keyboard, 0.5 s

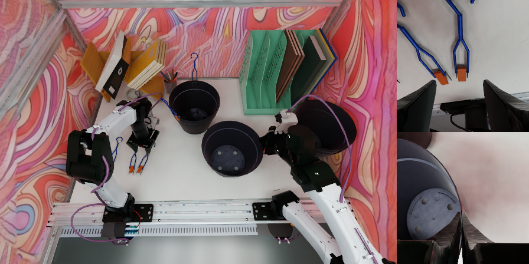R 238 645 346, -26 48 84, 96 20 19, 1. L -256 782 360, -2 100 -7, 95 0 -31, 57. Camera 849, -1 86 50, 100 1 0

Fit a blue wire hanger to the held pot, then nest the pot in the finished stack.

R> f2 x1 L> f5 s3 k2
